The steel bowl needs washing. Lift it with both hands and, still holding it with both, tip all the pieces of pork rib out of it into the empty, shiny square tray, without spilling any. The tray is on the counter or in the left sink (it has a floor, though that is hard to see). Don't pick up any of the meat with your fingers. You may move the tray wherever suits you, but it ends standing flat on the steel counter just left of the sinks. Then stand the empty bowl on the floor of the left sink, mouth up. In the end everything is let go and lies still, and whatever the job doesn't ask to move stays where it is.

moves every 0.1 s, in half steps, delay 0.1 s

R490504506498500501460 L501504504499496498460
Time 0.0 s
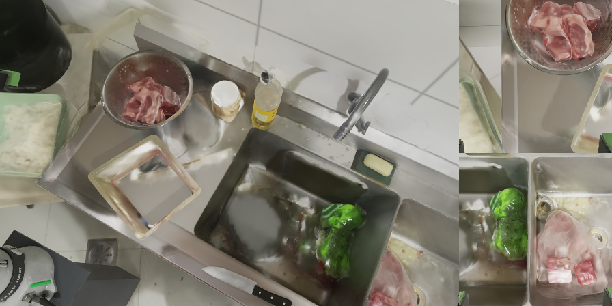C569 R596625242520588542590500457091e518578114 L399619336521587545589502455091e348579194

R478508514498502504460 L502508509496492498460
R446520536495502507461 L505520522490480495462
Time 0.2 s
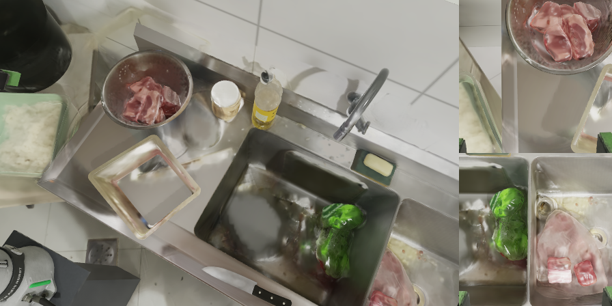C569 R596626242520589542590499457071e518578114 L399620336521587545590501456070e348579194

R416528556495506512479 L509530535486470493480
R376542586493508519500 L516546555479454491500
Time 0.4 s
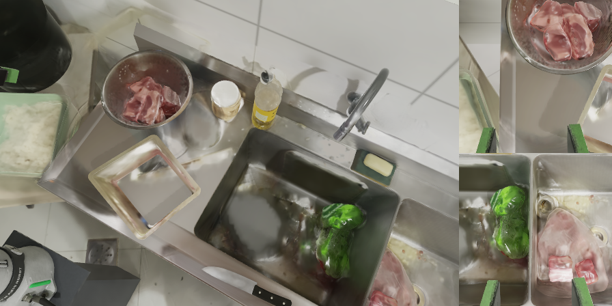C569 R592627245519589540590500457051e519577115 L399621337520588544592499461050e349577195

R350552605491510523500 L522558571472444489500
R335558618490512525500 L527568587464432486500
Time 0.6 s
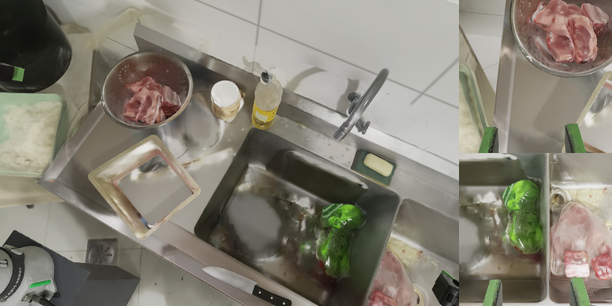C569 R584630249517591539590502456051e521575116 L400625339518589543595496469050e351574197

R330560628488512526500 L532574602460424484500
R327560633487514527500 L534576610459420483500
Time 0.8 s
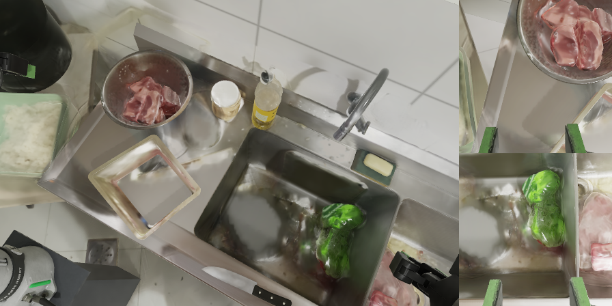C569 R572635256513592536589505454051e523571120 L401630343514591538599491486050e357568204

R327560636487514527500 L537578616457418481500
R325560637486514530500 L539580616457418481500
